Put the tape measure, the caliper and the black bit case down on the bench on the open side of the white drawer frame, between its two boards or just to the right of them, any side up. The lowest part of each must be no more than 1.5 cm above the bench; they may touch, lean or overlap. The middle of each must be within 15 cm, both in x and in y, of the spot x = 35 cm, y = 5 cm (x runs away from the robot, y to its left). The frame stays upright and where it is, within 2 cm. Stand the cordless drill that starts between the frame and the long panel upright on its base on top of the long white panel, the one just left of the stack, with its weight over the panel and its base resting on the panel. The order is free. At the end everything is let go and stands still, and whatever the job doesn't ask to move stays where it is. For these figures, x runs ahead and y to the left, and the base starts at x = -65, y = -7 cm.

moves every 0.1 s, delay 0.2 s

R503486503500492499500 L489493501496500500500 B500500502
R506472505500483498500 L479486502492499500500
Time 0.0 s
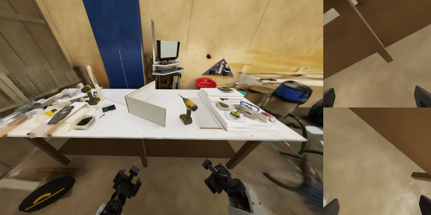C535 R574661304499582557577465553089e566648171 L456659301502562578587538467089e423633156 E500536

R512461509502479496500e537509528 L472479506492499501500
R515459511502480494500e536508532 L475475508493500501500
R508462510501481497500 L476479505491499500500e606545522
R508462510501479496500 L475481501487497498500e616549536
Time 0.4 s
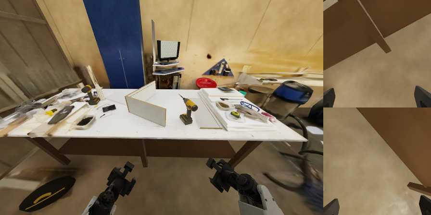C535 R577652305489583554565465568089e578650177 L447655302502570571586535463089e421635160 E500536

R514461511502480495500 L465477501484496498500e608549554
R511461510502480496500e575487534 L455472503483494499500e587545569
R509462509502480496500e580480533 L453471501481494498500e563540579
R511461507501477495500e584473535 L452471500479494497500e539534585
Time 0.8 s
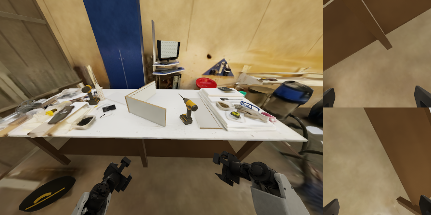C535 R579639308476584549543464583089e593651190 L443651304502575566585534459089e437644166 E500536

R508457506500474494500e582469542 L449470500478493498500e510526585
R509452509501472494500e576457541 L448470501478493498500e484506569
R506451509501471494500e569445537 L447471503483495498500e469487553
R506463507501479494500e553441517 L459474503485494498500e476475535
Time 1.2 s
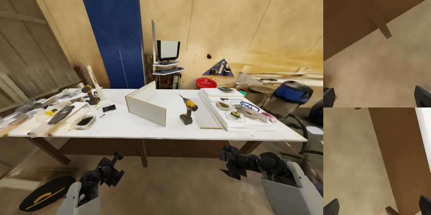C535 R580628309467584544524462590089e613645198 L433645305501583556585528456089e445650180 E500536

R505465506501481495500e547438514 L463477506492497501500e472466519
R504478503500488496500 L485484503492499500500
R500477502499487496500 L486489500493501500500
R497482501499491498500e525447498 L489488499492499500500
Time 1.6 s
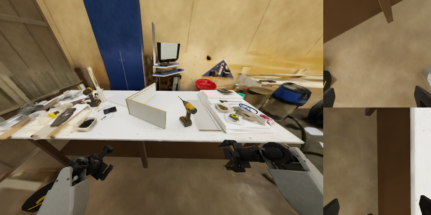C535 R579624311461585536499460592089e628635205 L416646308500590543588521457089e434651194 E500536

R496476501500488498500e536438505 L482486500494500501500
R504480502500492496500 L488487500493499500500
R503483500500489494500 L483485501493497500500
R497482501502485493500e525442508 L476482502494496500500
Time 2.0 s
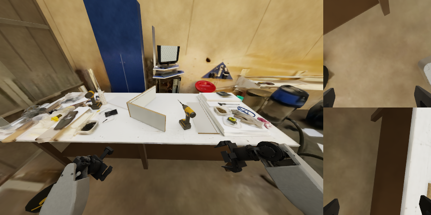C536 R576629312458585530485461591089e636630206 L411655308500594535588517455089e428651194 E500536

R495478501503481492500e532435514 L471481504494496499500
R499475503504480490500e532432519 L468480505494496500500
R500475505504480490500 L470480505495496500500
R498475504503481491500 L471481505495496500500
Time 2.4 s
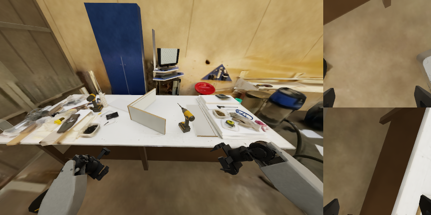C535 R578633313459588522463461584089e649619210 L406659309499596528590513459089e429648196 E500536

R494476503503482492500e513451521 L471483505495497499500
R495475504504482492500e514452523 L469483505496497499500
R497474506505481491500 L468483505496496500500
R497475507505482491500 L467486505496496501500e483471513
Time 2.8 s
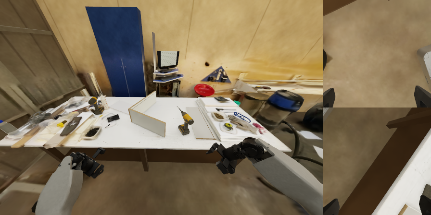C535 R574642313463592515439464571089e653618217 L394670314500598522591509461089e421651204 E500536

R493476505504482492500 L470487506495496500500
R490477503503482493500e503469525 L470485506496497500500
R490477505504482492500e505473529 L469485506497497499500e477477512
R492476507505480491500e503471529 L468487506496497500500
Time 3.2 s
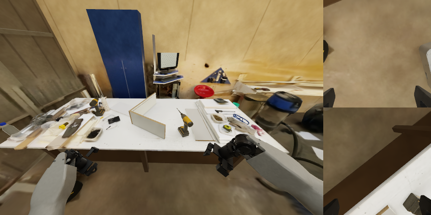C535 R571639313470595511420469551089e655610225 L380670314498599517594507467089e414645206 E500536

R491475507505480491500 L469488505496497500500
R490476507505481492500 L469486506496497500500
R487479506504481493500e498479528 L469487506496497500500
R485480503503481493500e500472529 L469487506496496500500
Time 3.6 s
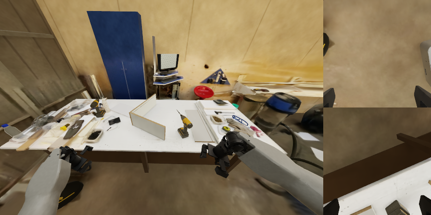C534 R567634316478597508406477527089e654604238 L368667318499599512596505471089e406637214 E500536

R488478504504480491500e500473532 L468487505496496500500
R490475507505478490500e498477534 L469487506496497500500
R493480507505485494500e501480526 L481490504
R492483506504486495500e500478522 L482491503498498500500
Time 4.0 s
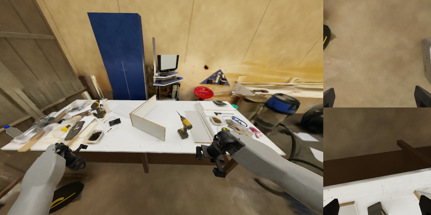C535 R562641313485599506401485505089e653610243 L358676319499600507597503474089e400641218 E500536

R493485504503487495500 L482493503498498500500
R495485505503489495500 L482496502497497500500
R496489505503493497500e502480513 L488494502
R495492501501494498500e504476513 L491492502
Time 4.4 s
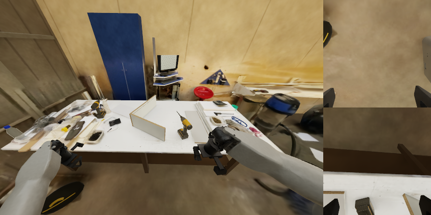C535 R559637314491599507401492486089e653605252 L350675321499600504597501477089e395636221 E500536

R499490503502494497500 L491494501499500500500
R502487507503495497500 L491496501e490491503
R499492503502495498500e504482511 L490495501498499500500
R498494501501495498500e505478512 L491495501
